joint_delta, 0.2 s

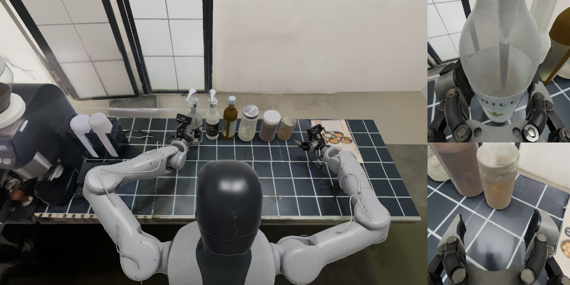R joints -137 22 124 -72 7 -32 0, 597 -434 109, 80 46 -38, 50 -87 0, 90. L joints -26 -49 33 -100 -25 30 20, 634 118 175, 93 -33 -14, -34 -94 1, 80. Camera -135 33 1117, 57 -1 -82, 0 -100 1

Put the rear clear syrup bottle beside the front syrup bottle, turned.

R500500500500500500500501 L535441468553449590522489
